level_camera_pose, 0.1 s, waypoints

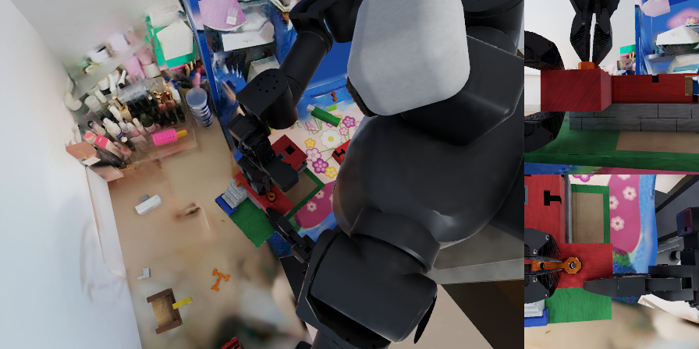R 12 879 276, 16 97 -18, -74 0 -67, 8. L 19 925 222, -68 1 73, 0 100 0, 44. Camera 1000, 0 94 34, 100 0 0
R503720319516597482426500433008 L505731306432501573500600500044

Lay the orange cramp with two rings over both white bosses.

R503720319516597482426500433000 L505731306432501573501600500000
